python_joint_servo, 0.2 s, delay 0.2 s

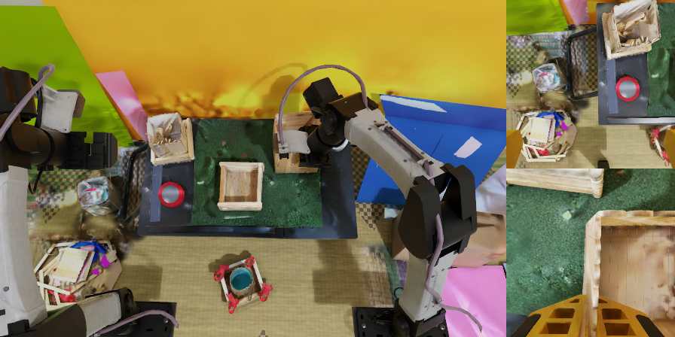R joints 25 117 99 -61 -15 -69, 373 -84 292, 4 30 -95, 99 9 7, 2. L joints 13 77 97 -83 8 12, 277 354 495, 46 -2 -89, -1 -100 2, 94. Camera -30 36 1069, 43 0 -90, 2 -100 1
right.servo_j([0.444, 2.050, 1.719, -1.069, -0.253, -1.199])
right.gripper.move(0.002)
left.servo_j([0.234, 1.349, 1.692, -1.456, 0.132, 0.209])
left.gripper.move(0.094)

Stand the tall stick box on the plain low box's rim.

right.servo_j([0.507, 2.021, 2.006, -1.372, -0.235, -1.135])
right.gripper.move(0.000)
